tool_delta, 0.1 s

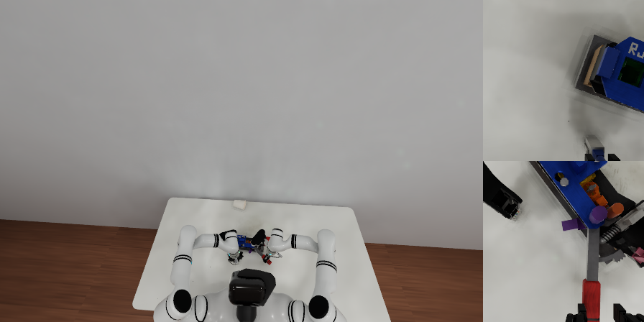R 154 1236 326, -1 100 2, 67 0 74, 35. L -33 1272 322, 2 100 -9, 97 0 22, 21. Camera 1338, 0 75 66, 100 0 0

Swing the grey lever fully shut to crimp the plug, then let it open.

R500500500500500500501 L500500495500500500501
